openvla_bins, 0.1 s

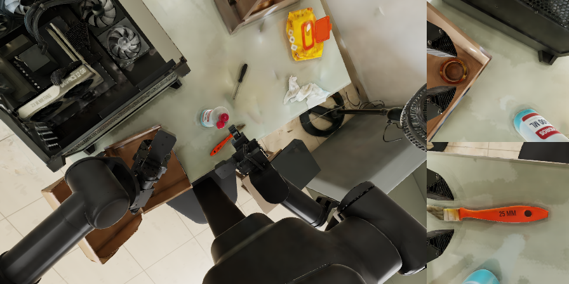R 94 -39 893, -10 -40 91, -63 -68 -37, 42. L -185 19 711, -9 -35 93, 86 45 25, 42. Camera 870, 24 10 -97

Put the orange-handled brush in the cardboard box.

127 128 129 128 128 128 101 128 128 128 128 128 128 102
